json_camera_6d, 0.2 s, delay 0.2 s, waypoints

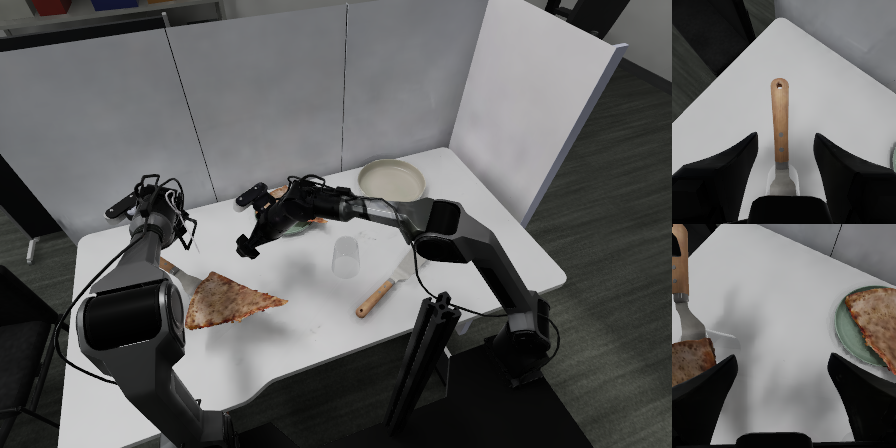R -181 30 878, -54 34 77, 54 -56 63, 99. L -381 51 814, -41 40 82, 52 -64 57, 59. Camera 822, 0 -66 -75
{"right": {"position": [-0.181, 0.030, 0.878], "rotation": [-0.646, -0.755, -0.112, 0.543, -0.557, 0.628], "gripper": 0.099}, "left": {"position": [-0.381, 0.051, 0.814], "rotation": [-0.754, -0.655, -0.059, 0.515, -0.644, 0.566], "gripper": 0.059}}

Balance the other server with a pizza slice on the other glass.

{"right": {"position": [-0.171, 0.000, 0.918], "rotation": [-0.658, -0.744, -0.115, 0.526, -0.563, 0.637], "gripper": 0.100}, "left": {"position": [-0.341, 0.049, 0.796], "rotation": [-0.697, -0.717, 0.019, 0.622, -0.591, 0.514], "gripper": 0.060}}
